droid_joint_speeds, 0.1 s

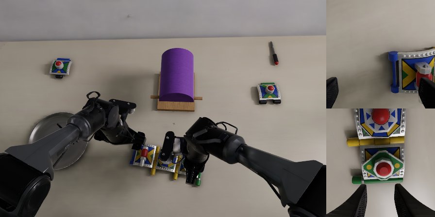R joints 41 102 -63 -1 57 -26, 210 -70 91, 0 -1 -100, 96 -27 0, 33. L joints -27 104 -59 -8 50 -5, 274 145 68, -1 -8 -100, -28 -96 8, 94. Camera 10 -1 872, 43 3 -90, 1 -100 -3

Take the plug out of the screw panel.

[0.04, -0.04, 0.14, 0.00, -0.11, 0.68, 0.68, -0.03, -0.08, -0.08, -0.21, 0.15, -0.63, 0.04]
